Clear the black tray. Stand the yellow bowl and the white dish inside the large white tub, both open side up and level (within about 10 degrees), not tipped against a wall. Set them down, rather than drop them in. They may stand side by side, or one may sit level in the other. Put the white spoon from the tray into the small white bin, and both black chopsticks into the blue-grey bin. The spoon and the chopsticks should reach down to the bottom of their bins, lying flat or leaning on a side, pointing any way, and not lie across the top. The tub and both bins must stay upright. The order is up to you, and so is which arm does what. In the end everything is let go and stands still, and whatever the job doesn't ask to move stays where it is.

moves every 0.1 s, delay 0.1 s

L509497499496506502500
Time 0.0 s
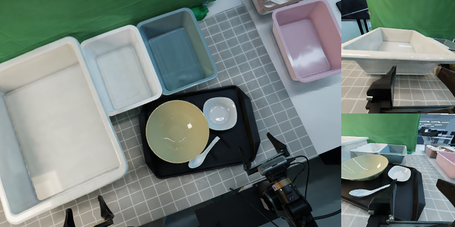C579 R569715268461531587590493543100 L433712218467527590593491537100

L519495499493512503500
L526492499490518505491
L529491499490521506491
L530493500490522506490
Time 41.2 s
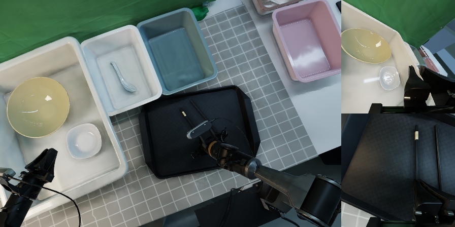C579 R530743271480593530582499557005 L414690258528534590580440498022

R491441517504500505497
R491445518505500506497
R494463511503500504497
R497478506502500503497
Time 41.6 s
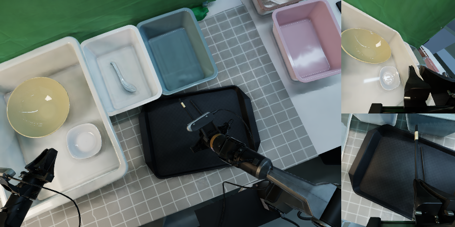C579 R528727277476591533582500557004 L414690258528534590580440498022

R498488502
R498490502
R497490502
R497490502
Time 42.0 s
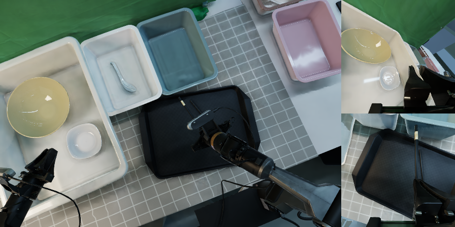C579 R528725277476591533582501557004 L414690258528534590580440498022

R498492501
R499495501
R499498500
hold
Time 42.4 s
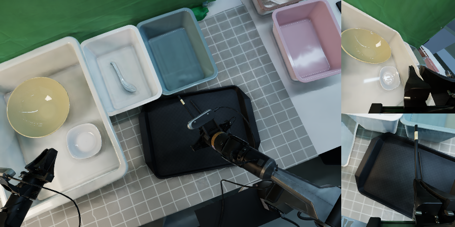C579 R527723278475590535582501557004 L414690258528534590580440498022

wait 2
R496498514501498499497
R491495528501497497497
R490496535501496496497
R490498537501496495497
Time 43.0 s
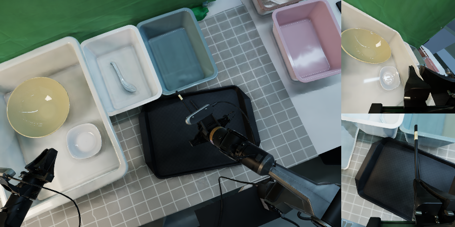C579 R525720283474590536581500558004 L414690258528534590580440498022

R491500538500496495497
R490500540500496495497
R490500542500496495497
R490500542500495494497
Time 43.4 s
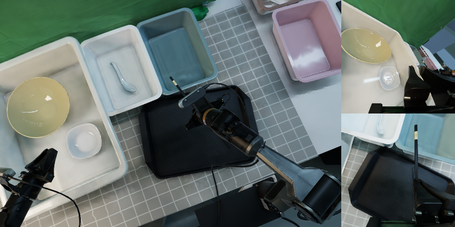C579 R522719296477590536579496561004 L414690258528534590580440498022

R490500541500495494497
R490501541500495495497
R489501541500495496497
R489501541500495496497
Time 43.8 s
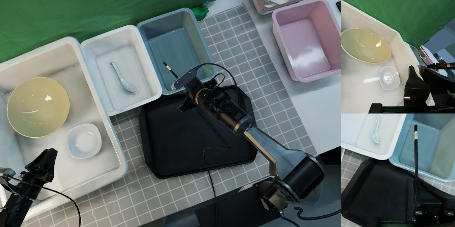C579 R517717311480591536575491565004 L414690258528534590580440498022

R489502541501495496497
R490502541502495497497
R490502541502495497497
R491504541502495498497
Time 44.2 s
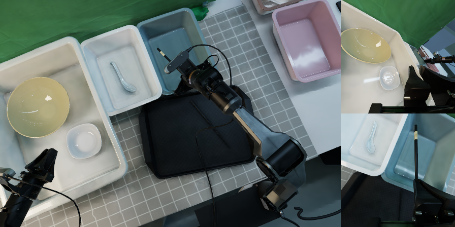C579 R513716325480591537571487569004 L414690258528534590580440498022

R491506542502495498497
R492508541502494499497
R495521535501497499497
R498532528499500499497
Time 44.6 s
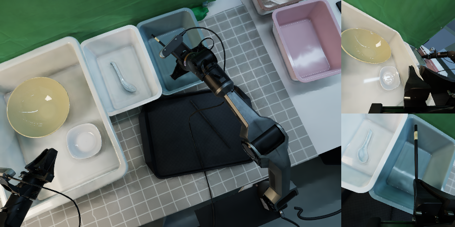C579 R510717339479590539567484572004 L414690258528534590580440498022

R499538523498502499497
R499543516497502498497
R499544510496502498497
R499545506496502498497
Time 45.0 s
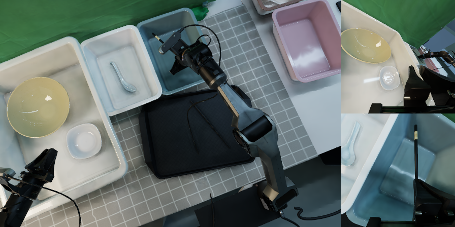C579 R510730345482591536568485572004 L414690258528534590580440498022

R499540505496502499497
R499536505497502499497
R500524504
R500514504
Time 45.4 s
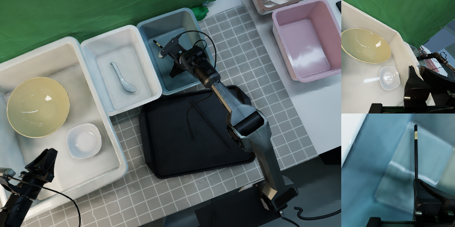C579 R510742346485594532568487572004 L414690258528534590580440498022

R499506504501501501517
R500504503501501501517
R501505502500501501512
R501505502
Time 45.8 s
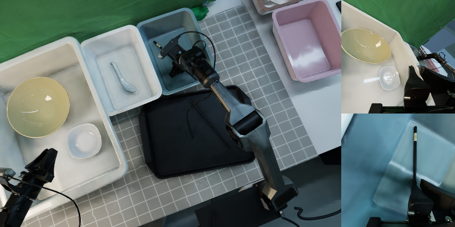C579 R509743346484593532568486572019 L414690258528534590580440498022

R501505501
R501505500
R501492498501501501500
R502478496503500502500
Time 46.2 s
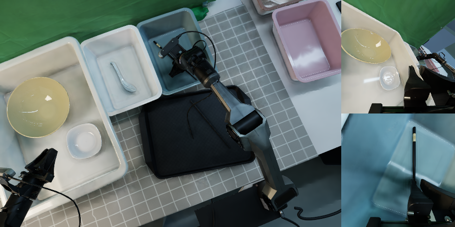C579 R509744347484593533568487572020 L414690258528534590580440498022

R505462490504501503500
R506449487505501504500
R512447476503502504500
R516451467500503503500
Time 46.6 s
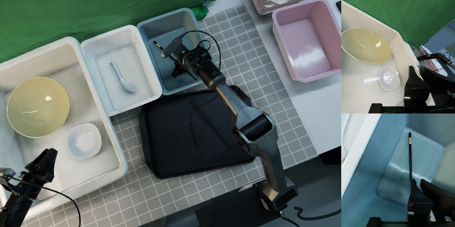C579 R512734343482592535570487570020 L414690258528534590580440498022

R518462462499503502500
R517471461498503502500
R515479464
R514485463499501502500
